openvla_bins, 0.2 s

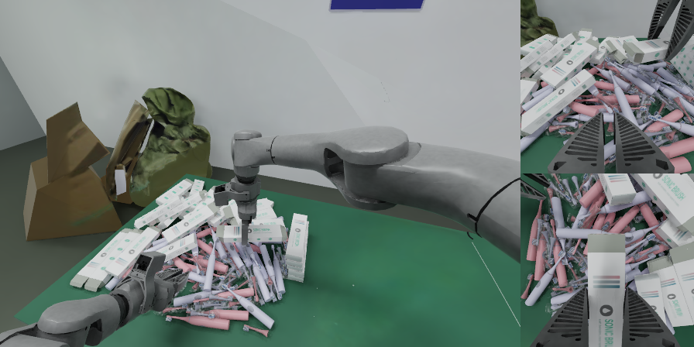R -56 212 742, -6 83 55, -7 -56 83, 63. L -237 309 643, 19 19 96, 96 17 -22, 17. Base. Camera 733, 0 -84 -54

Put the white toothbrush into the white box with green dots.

128 128 128 128 128 128 126 149 139 131 132 116 117 88 128 128 128
